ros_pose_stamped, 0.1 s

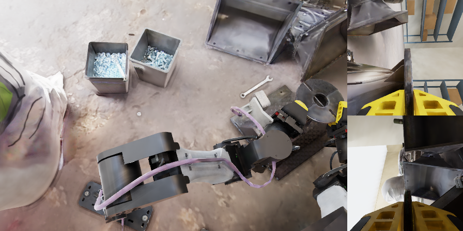R 407 -272 217, 94 33 -1, -2 1 -100, 8. L 365 -172 219, 93 -36 -2, 2 -1 100, 8. Camera 17 30 785, 35 11 -93, 37 -93 3
right_pose: {position: {x: 0.4069, y: -0.2715, z: 0.2170}, orientation: {x: -0.576, y: 0.418, z: -0.401, w: 0.576}}
right_gripper: {position: 0.0080}
left_pose: {position: {x: 0.3654, y: -0.1715, z: 0.2193}, orientation: {x: 0.590, y: 0.404, z: 0.398, w: 0.575}}
left_gripper: {position: 0.0079}

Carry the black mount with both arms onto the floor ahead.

right_pose: {position: {x: 0.4076, y: -0.2745, z: 0.2090}, orientation: {x: -0.572, y: 0.418, z: -0.409, w: 0.575}}
right_gripper: {position: 0.0000}
left_pose: {position: {x: 0.3690, y: -0.1764, z: 0.2090}, orientation: {x: 0.596, y: 0.388, z: 0.389, w: 0.585}}
left_gripper: {position: 0.0000}
